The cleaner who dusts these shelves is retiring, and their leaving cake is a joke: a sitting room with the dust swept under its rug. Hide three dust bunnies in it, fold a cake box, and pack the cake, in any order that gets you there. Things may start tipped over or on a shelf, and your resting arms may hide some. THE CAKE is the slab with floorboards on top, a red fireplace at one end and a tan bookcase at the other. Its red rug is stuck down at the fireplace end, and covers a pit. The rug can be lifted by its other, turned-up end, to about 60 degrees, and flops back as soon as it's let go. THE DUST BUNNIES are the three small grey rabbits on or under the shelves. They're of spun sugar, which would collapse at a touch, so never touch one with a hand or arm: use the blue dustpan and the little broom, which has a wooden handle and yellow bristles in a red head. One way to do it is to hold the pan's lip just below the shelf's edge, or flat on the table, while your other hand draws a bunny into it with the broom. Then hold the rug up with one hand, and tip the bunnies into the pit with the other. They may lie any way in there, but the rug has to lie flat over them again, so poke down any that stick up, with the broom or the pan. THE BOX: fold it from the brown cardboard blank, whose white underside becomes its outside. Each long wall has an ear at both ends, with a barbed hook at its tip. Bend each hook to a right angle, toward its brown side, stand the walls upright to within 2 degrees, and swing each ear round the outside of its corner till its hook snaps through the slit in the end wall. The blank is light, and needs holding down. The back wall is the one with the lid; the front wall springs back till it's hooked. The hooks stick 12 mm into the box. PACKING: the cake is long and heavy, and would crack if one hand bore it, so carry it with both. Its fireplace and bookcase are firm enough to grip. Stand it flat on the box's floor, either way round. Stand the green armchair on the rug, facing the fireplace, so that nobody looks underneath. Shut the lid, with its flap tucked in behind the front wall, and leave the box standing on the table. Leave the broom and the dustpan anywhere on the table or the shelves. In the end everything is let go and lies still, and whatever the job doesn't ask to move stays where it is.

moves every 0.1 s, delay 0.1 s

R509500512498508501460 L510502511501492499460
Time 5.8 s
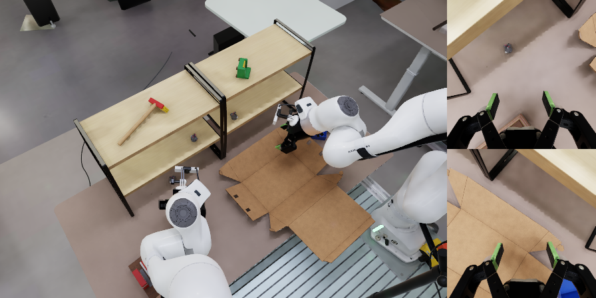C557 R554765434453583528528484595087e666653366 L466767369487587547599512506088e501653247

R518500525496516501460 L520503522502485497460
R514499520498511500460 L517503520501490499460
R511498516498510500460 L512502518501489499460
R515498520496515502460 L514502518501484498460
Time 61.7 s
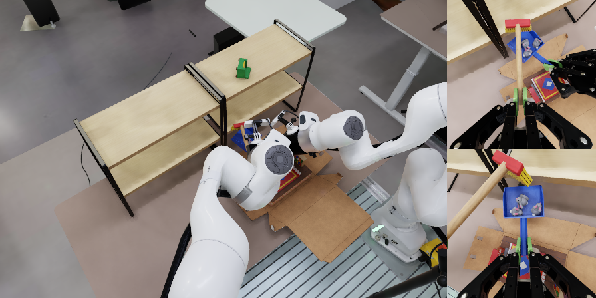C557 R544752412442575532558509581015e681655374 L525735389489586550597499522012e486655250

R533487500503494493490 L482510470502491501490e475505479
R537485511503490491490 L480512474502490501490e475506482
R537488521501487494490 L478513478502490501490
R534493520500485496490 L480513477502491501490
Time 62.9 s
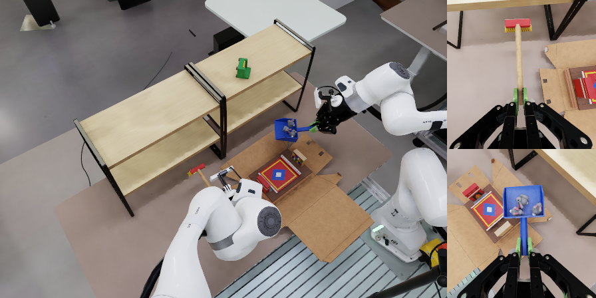C557 R586747434442582499496499600015e731694389 L497756361467581547582500557012e470661231

R530502517500481499490 L483533493
R529502515500482499490 L484534495
R527502513500483499490 L485532497
R526502513500484499490 L488530498
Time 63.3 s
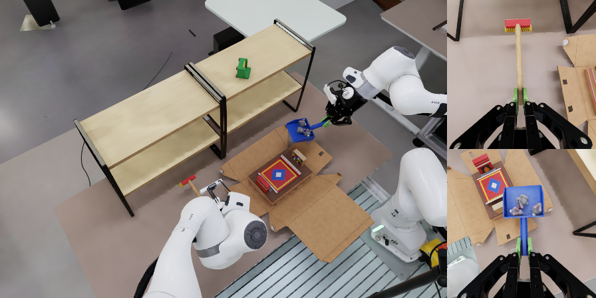C557 R599749440446583484469499595015e736704392 L490770358466581547582500558012e471660234

R524502512500485499490e500505505 L492525499
R523502511500486499490e499502504 L494522499
R520500510500488500490 L497517500
R517500510500489500490 L499514501
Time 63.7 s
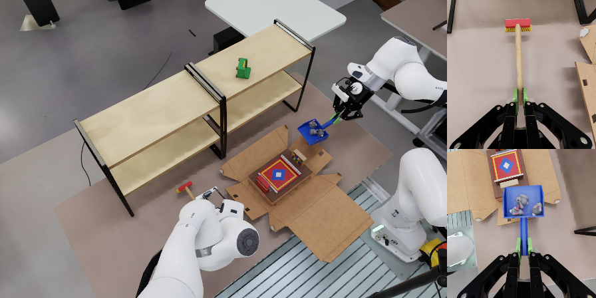C557 R608751444452584473450500587015e736707395 L487779357466581548582500558012e475658240

R514500508500491500490 L500510501e502499512
R512500507500492500490 L501509501e501499510
R510499505500494500490 L500507500
R509499505500495500490 L500507500
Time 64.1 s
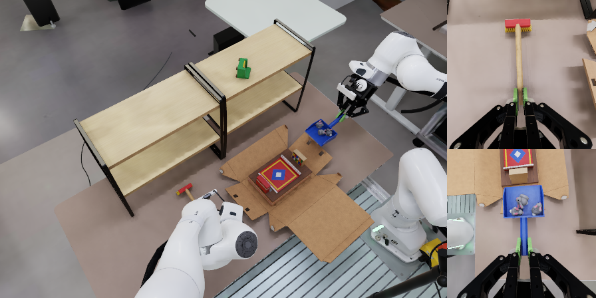C557 R614752447457584468440500580015e736708397 L487783357466581548582500558012e476657244

R504498503 L501504501
R501498502 L501502501
R499498500
R500498501
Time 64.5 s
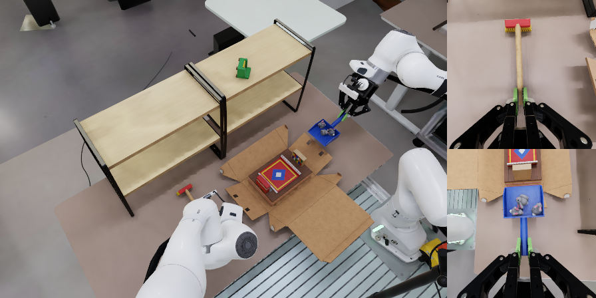C557 R615752447458584466438500579015e735708397 L487784358467581548582500558012e477657246

R500497501
R500497501
R500497501
R500498500
R500498500
R500498500
R500498500
R500498500
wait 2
